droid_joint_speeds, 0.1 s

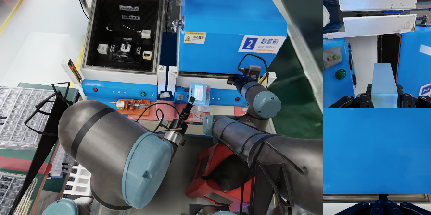R joints -87 -104 -131 20 88 -178, 609 -358 202, 82 1 -57, 1 -100 0, 0. L joints -120 -122 -127 -99 -96 -82, 505 -162 133, 89 -39 21, -24 -2 97, 41. Camera 41 -38 882, 49 1 -87, 7 -100 2

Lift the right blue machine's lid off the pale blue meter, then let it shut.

[0.00, -0.10, 0.01, 0.09, 0.00, 0.00, 1.00, -0.22, 0.01, 0.05, -0.23, -0.48, -0.07, 0.99]
